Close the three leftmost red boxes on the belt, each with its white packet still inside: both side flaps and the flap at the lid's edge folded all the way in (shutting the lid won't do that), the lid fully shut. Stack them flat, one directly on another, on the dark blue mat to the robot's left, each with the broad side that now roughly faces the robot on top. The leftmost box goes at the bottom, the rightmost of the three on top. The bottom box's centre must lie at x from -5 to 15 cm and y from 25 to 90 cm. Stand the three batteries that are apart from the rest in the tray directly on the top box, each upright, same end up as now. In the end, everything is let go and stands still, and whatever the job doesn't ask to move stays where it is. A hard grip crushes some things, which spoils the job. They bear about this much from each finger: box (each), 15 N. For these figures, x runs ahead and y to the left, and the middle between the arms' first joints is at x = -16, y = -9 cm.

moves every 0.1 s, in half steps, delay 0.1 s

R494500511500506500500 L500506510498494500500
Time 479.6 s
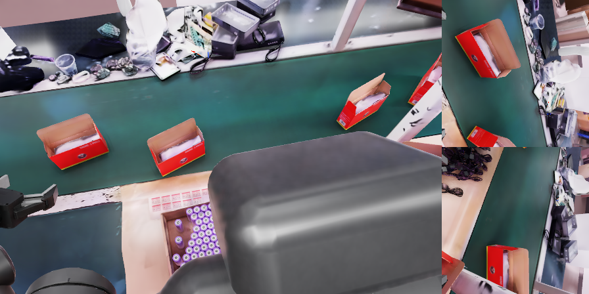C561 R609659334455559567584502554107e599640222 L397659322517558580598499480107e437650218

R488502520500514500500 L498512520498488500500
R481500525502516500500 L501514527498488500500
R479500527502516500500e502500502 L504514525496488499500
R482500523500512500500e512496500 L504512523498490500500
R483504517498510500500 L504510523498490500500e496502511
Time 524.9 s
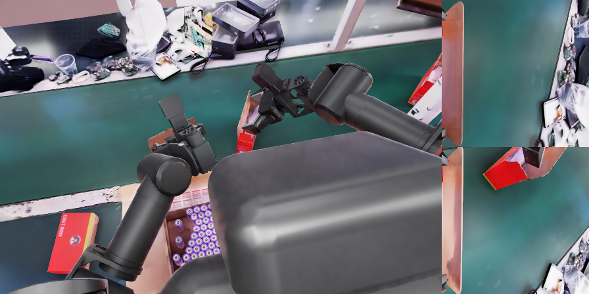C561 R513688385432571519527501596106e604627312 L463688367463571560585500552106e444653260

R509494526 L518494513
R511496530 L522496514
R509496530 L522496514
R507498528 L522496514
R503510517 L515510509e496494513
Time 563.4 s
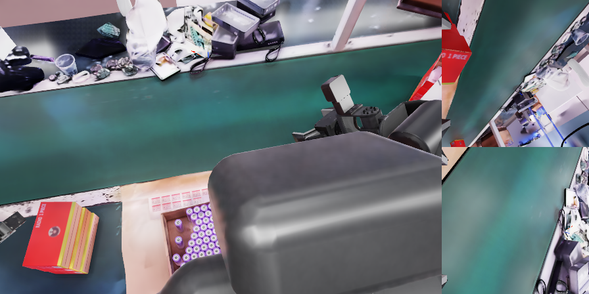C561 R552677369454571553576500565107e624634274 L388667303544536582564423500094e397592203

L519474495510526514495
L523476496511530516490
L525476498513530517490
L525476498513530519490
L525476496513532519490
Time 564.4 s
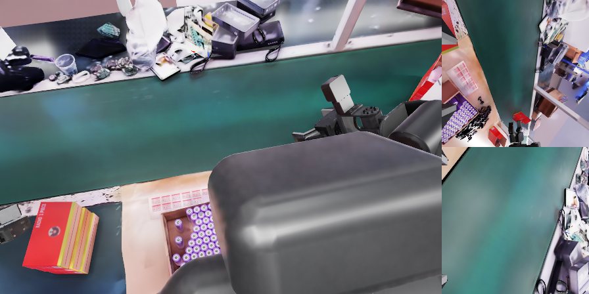C561 R552677369454571553576500565107e624634274 L399653300572538558569451447064e396589204

L525476498513532517490
L514486501506518509490
L506496503502504502490
L502502500500500502490
L502502500500500502490
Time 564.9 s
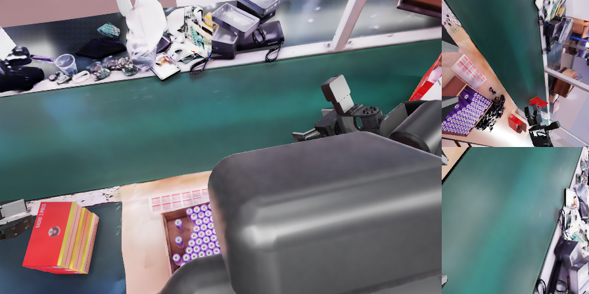C561 R552677369454571553576500565107e624634274 L402650300576540550564460435048e396589205

L500502500498500500490
L500502498498500500490
L500502500500500500493
hold
hold
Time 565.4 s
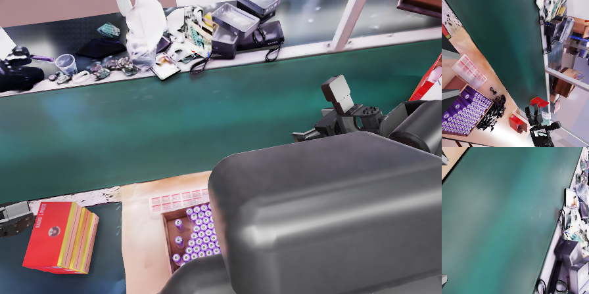C561 R552677369454571553576500565107e624634274 L403650300577540550564459435035e395589205

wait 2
L508508503500502502500e497502504
L528532511499506506500e493506515
L559560521498514512500e486510530
L591582523497524518500e480514545
L614592521500532520500e477516557
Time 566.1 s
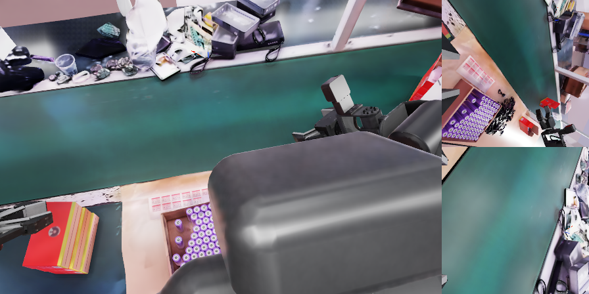C561 R552677369454571553576500565107e624634274 L412662304576549543562465430035e393590211

L632592512504536521500e476514567
L643588497510538522500e479508573
L646576480514542521500e480504576
L642562459516544515500e484500576
L630544446516542511500e488494575
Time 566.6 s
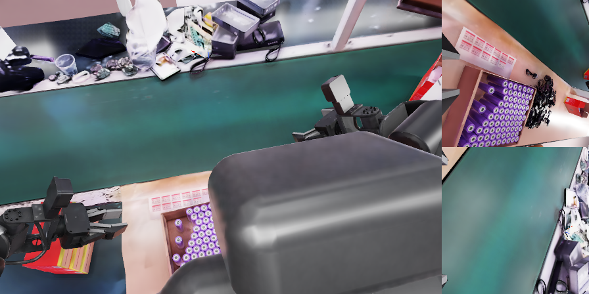C561 R552677369454571553576500565107e624634274 L446683303575561524540486410035e388592228

L613530435515538507500e492490566
L596516430514532503500e496488558
L571504436512526500500e497482548
L550498448508520499500e499486536
L528498467504512499500e500492522
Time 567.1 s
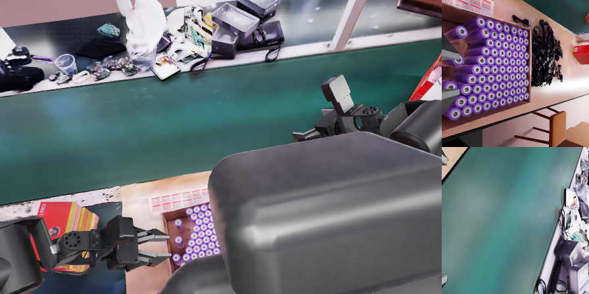C561 R552677369454571553576500565107e624634274 L466688289577562513517499402035e386590242

L513496484e501496508
L503498496
hold
hold
hold
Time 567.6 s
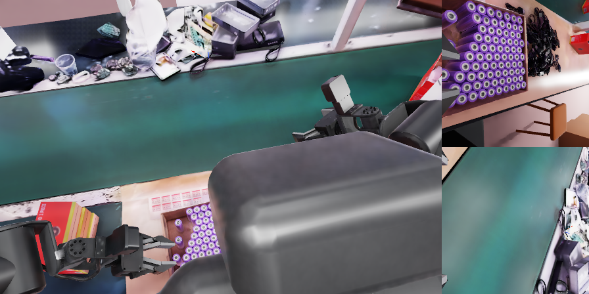C561 R552677369454571553576500565107e624634274 L469688286578562510514500401035e386589246

hold
L504506499500500500495
L508512499500500500495
L508514499500500500494
L509516497
L509516497
L509516497
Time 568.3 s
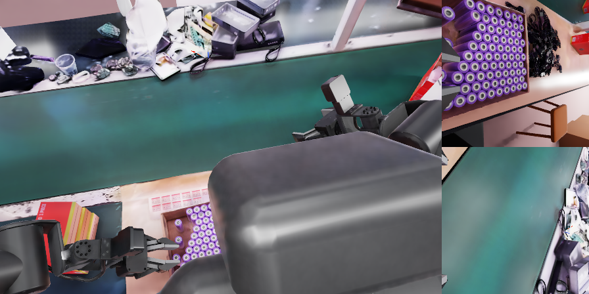C561 R552677369454571553576500565107e624634274 L471691287578562511514501401028e387590252

L504516499
L500516498
L500518500
L500518500
L500510498
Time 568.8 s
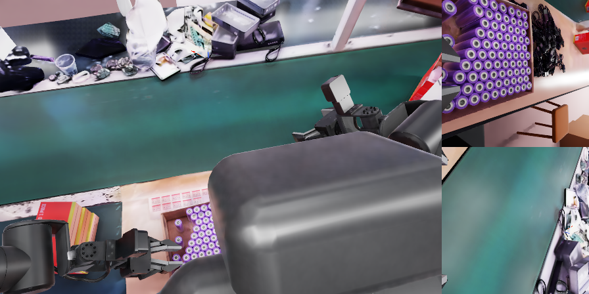C561 R552677369454571553576500565107e624634274 L471694287578562511514500401028e388591256

L498504498
L500500500500500500494
L500500500500500500494
L500500500500500500488
L500500500500500500488
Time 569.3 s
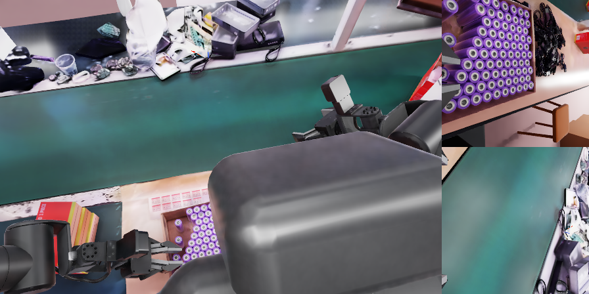C561 R552677369454571553576500565107e624634274 L471695286578562511514500401020e388592257

L500500500500500500489
L500500500500500500490
L500500500498500500494
L500500500498500500494
L500490500500500500494
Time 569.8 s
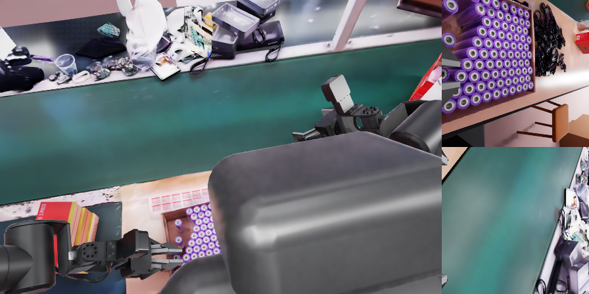C561 R552677369454571553576500565107e624634274 L472695286578562511514500401018e388591256

L500480500500500500504
L500456500
L500440502
L501436506
L504454509
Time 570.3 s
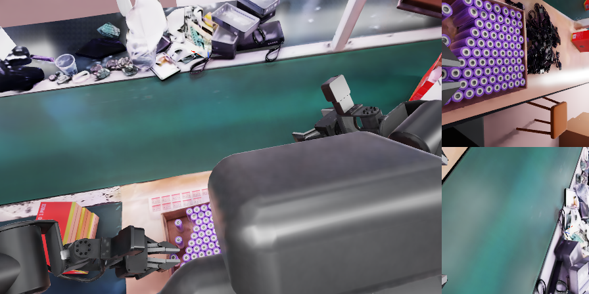C561 R552677369454571553576500565107e624634274 L470686285577563509513498401018e386587247

L510448512e499446528
L501458506e499434553
L492474501
L492482501
L494480501
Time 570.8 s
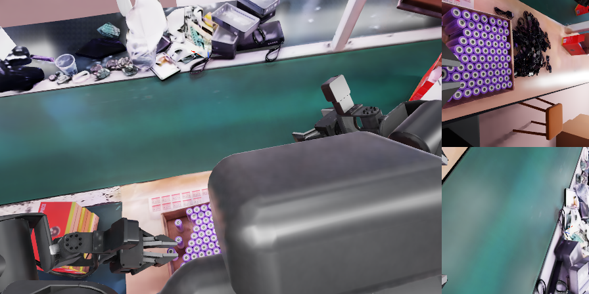C561 R552677369454571553576500565107e624634274 L470677287578562511514500401018e386579246

L498488500
L500496500
hold
hold
L491498503e500496500
L466498510492500499500e502490502
